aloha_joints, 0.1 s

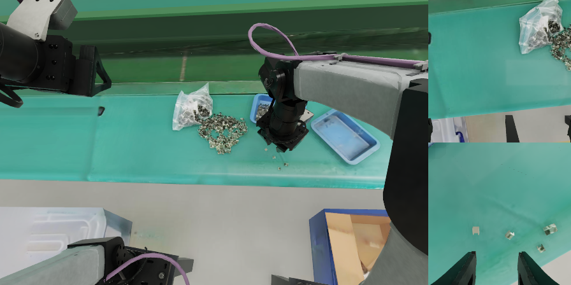R joints 24 116 82 -57 0 61, 334 -78 51, -3 0 -100, -60 -80 2, 28. L joints 14 73 91 -79 5 12, 271 281 317, 48 3 -88, 1 -100 -2, 90. Camera 57 0 559, 46 14 -88, 16 -98 -8
[0.236, 1.282, 1.591, -1.385, 0.089, 0.211, 1.00, 0.422, 2.025, 1.426, -0.995, -0.005, 1.062, 0.31]

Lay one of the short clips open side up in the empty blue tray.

[0.236, 1.282, 1.591, -1.385, 0.089, 0.211, 1.00, 0.451, 2.073, 1.431, -0.934, -0.003, 1.089, 0.27]
